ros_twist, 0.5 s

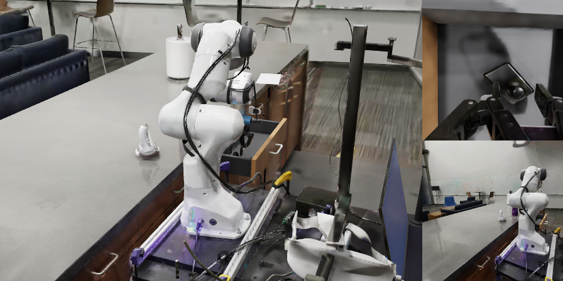R 579 92 4, -20 1 -98, -1 100 1, 46. Camera -1197 -534 865, 85 35 -39, 39 -92 0

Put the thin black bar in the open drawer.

twist: {linear: {x: -0.047, y: -0.031, z: 0.208}, angular: {x: 0.00, y: -0.07, z: 0.00}}
gripper: {position: 0.040}
